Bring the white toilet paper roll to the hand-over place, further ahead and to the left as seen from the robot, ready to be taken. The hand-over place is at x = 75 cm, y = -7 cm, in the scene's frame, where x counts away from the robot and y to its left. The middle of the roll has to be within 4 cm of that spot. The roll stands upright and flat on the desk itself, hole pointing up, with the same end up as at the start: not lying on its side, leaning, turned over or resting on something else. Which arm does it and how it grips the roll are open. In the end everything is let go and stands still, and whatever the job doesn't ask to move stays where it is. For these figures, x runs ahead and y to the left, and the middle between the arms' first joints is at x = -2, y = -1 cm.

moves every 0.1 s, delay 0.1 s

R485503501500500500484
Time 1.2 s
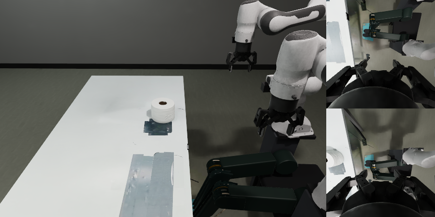C534 R598629525502600497600497491085e715562517 L590630398504600500600496497085e708562393

R471505502500500500484
R474505502500500500488
R476505502
R474503502
R464507503
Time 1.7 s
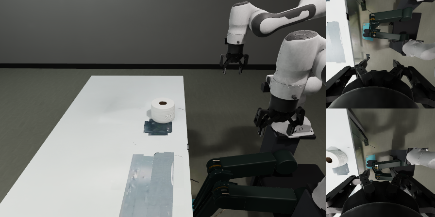C534 R587631526501600497600498491068e705558517 L590630398504600500600496497085e708562393

R473507502500499499500
R476504501
R474503501
R463508503
R473509502
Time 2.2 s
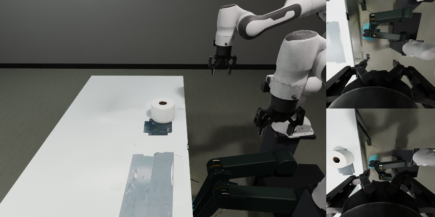C534 R572634527501600498600498492069e691554518 L590630398504600500600496497085e708562393

R476505502501500500500
R474503502
R464509503
R474509502
R477506502
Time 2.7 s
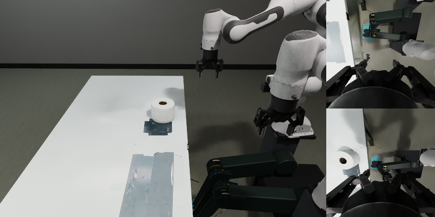C534 R557638529502600498600498492069e674553520 L590630398504600500600496497085e708562393

R474504502500499501500
R463511503
R474511502
R477507502
R475505502
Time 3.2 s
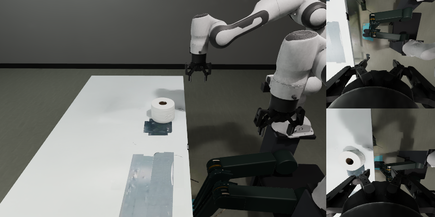C534 R544642530501600499600499493069e659555521 L590630398504600500600496497085e708562393

R464512503
R474513503501499500500
R477509502
R476508502
R466515503
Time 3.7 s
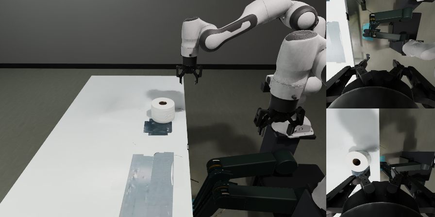C534 R531647531500600499600500494069e648558522 L590630398504600500600496497085e708562393

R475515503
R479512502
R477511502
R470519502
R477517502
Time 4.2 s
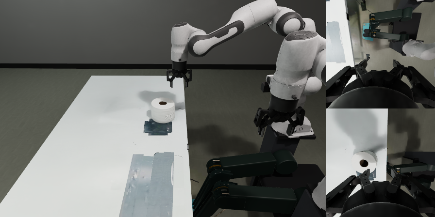C534 R518654532500600500600500493069e636565522 L590630398504600500600496497085e708562393

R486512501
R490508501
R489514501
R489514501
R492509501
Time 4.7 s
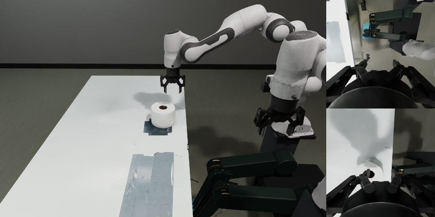C534 R510662533501600500600499493069e627571523 L590630398504600500600496497085e708562393

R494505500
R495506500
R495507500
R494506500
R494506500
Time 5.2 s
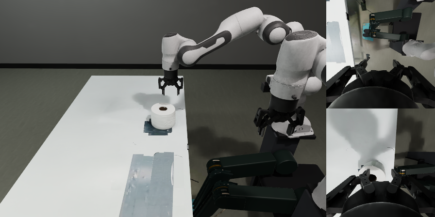C534 R508665533501600500600499493069e624573523 L590630398504600500600496497085e708562393

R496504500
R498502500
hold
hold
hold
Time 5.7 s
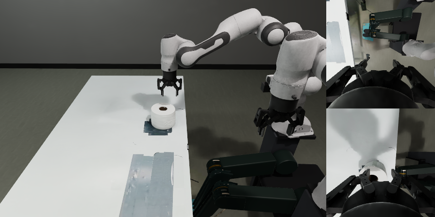C534 R506666534501600500600499493069e623574523 L590630398504600500600496497085e708562393

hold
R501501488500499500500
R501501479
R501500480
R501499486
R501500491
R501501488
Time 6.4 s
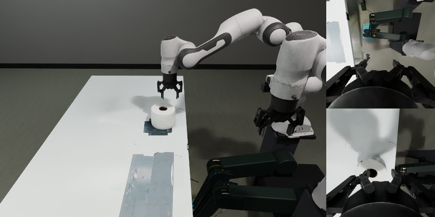C534 R507666526501600499600499494069e623574521 L590630398504600500600496497085e708562393

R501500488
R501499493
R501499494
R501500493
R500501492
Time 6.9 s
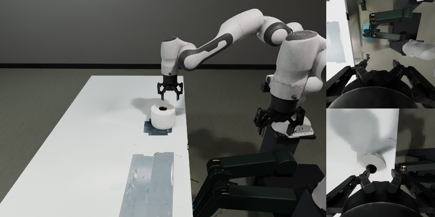C534 R507666521501600499600499494069e623574520 L590630398504600500600496497085e708562393

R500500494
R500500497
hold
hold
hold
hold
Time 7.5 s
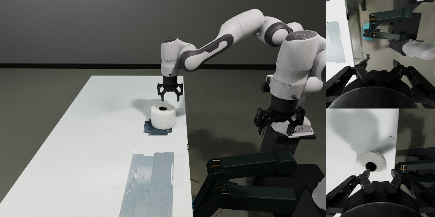C534 R507667519501600500600499494069e623574519 L590630398504600500600496497085e708562393

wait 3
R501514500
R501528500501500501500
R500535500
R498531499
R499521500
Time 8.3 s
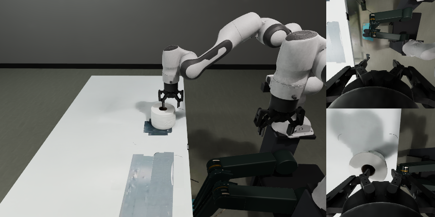C534 R507677518500600501600500494069e621575519 L590630398504600500600496497085e708562393

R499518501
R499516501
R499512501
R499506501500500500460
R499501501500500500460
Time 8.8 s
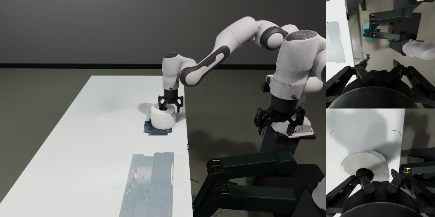C534 R507685518500600501600500494067e619578519 L590630398504600500600496497085e708562393

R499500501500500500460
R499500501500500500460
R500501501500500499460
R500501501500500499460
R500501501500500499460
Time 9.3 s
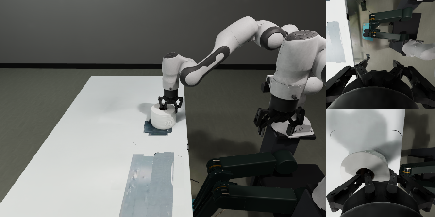C534 R507685518500600501600500494047e619578519 L590630398504600500600496497085e708562393

hold
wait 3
R500493500
R500485500
R498475494
R496469487
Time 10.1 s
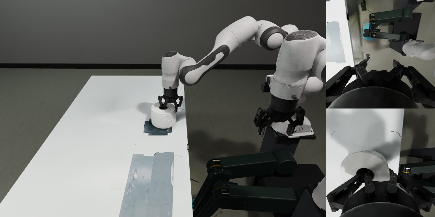C534 R507682519501600501600499494047e619578519 L590630398504600500600496497085e708562393

R497480489
R499493495
hold
hold
R499496498
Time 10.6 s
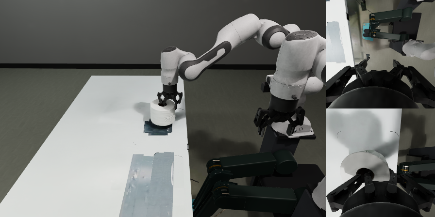C534 R506676516501600501600499494047e620576518 L590630398504600500600496497085e708562393

R500498499
hold
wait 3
R495498487
R491496475
R487496466
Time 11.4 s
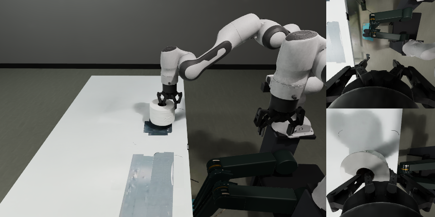C534 R505675513500600500600500494047e620577517 L590630398504600500600496497085e708562393

R487499467
R488500477
R489503476
R488504472
R489505473
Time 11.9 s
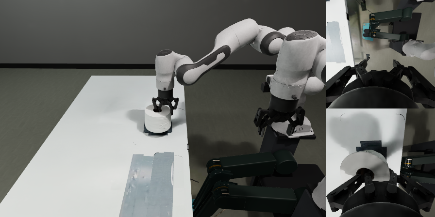C534 R499675497500600500600500494047e615583512 L590630398504600500600496497085e708562393

R491509478
R493511486
R493512488
R494510488
R496506491
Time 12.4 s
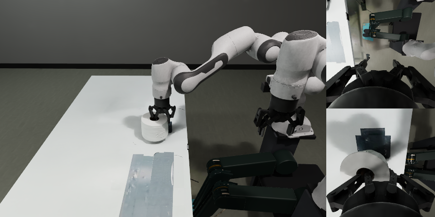C534 R495680487500600500600500494047e610589508 L590630398504600500600496497085e708562393

R498503495
R499504498
R499506499
R499508499
R498508498
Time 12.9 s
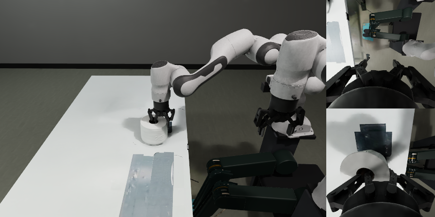C534 R494683485501600500600499494047e609592507 L590630398504600500600496497085e708562393

R498507498
R498506499
R499503500
R500502500
R500502500
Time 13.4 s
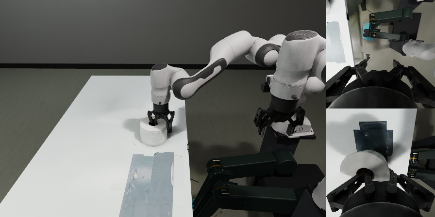C534 R494685484501600500600500494047e608593507 L590630398504600500600496497085e708562393

R500502500
R500502500
R500502500
R500502500
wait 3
R500502500501500501516
R500502500501500501516
R500502500500500500516
R500500501500500500510
R499496501
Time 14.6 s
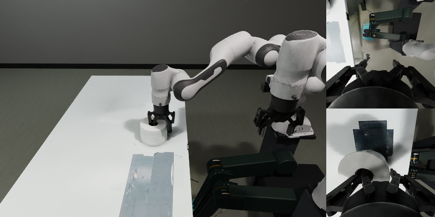C534 R494686484500600501600500494062e608593507 L590630398504600500600496497085e708562393

R500498499
R501501499
hold
hold
hold
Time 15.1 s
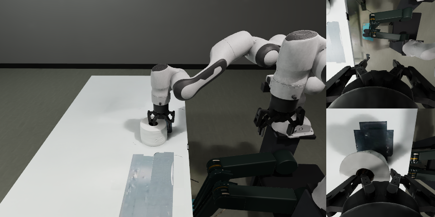C534 R494686484500600501600500494063e609593507 L590630398504600500600496497085e708562393

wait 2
R500487500
R500474500
R504456500
R506450500
R518451499
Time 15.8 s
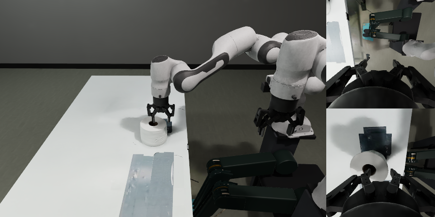C534 R494670484499600501600501494063e612588507 L590630398504600500600496497085e708562393

R528454499
R522475499
R508493500
R497508501
R498505501
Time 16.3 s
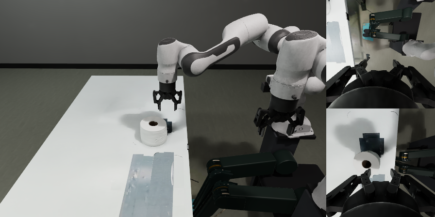C534 R502658484500600501600500494063e619579508 L590630398504600500600496497085e708562393

R500497500
R502498500
R500503500
R499503500
hold
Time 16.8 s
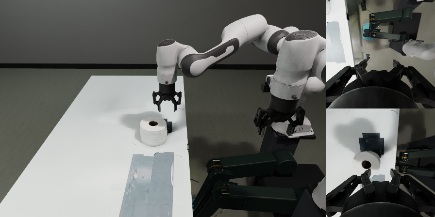C534 R501659484500600501600500494063e618579508 L590630398504600500600496497085e708562393

hold
hold
hold
hold
hold
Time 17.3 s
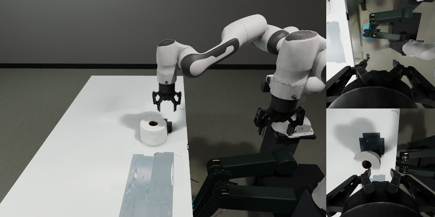C534 R501659484500600501600500494063e618579508 L590630398504600500600496497085e708562393

hold
hold
hold
hold
hold
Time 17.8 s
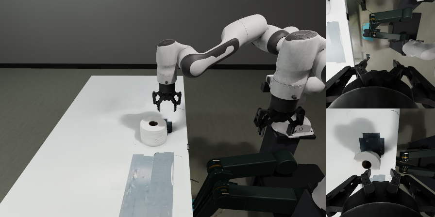C534 R501659484500600501600500494063e618579508 L590630398504600500600496497085e708562393

hold
hold
hold
hold
hold
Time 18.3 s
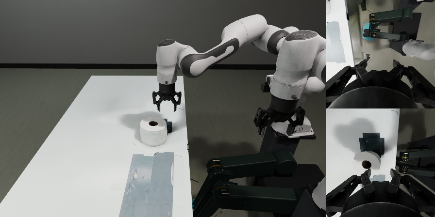C534 R501659484500600501600500494063e618579508 L590630398504600500600496497085e708562393

done
